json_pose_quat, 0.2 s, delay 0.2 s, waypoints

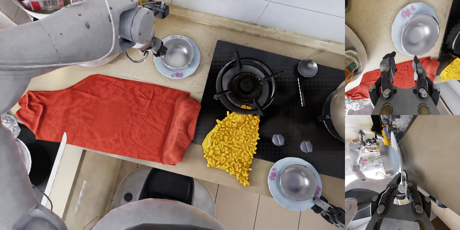R 188 -464 28, 46 79 -39, -20 -34 -92, 5. L 536 169 107, 20 -15 -97, -17 -98 12, 43. Camera 230 40 807, 16 4 -99, 24 -97 0
{"right": {"position": [0.188, -0.464, 0.028], "rotation": [0.531, -0.806, 0.217, -0.144], "gripper": 0.005}, "left": {"position": [0.536, 0.169, 0.107], "rotation": [0.068, 0.989, -0.077, 0.107], "gripper": 0.043}}

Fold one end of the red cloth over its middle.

{"right": {"position": [0.188, -0.462, 0.023], "rotation": [0.504, -0.824, 0.223, -0.134], "gripper": 0.000}, "left": {"position": [0.513, 0.173, 0.119], "rotation": [0.067, 0.989, -0.084, 0.103], "gripper": 0.044}}
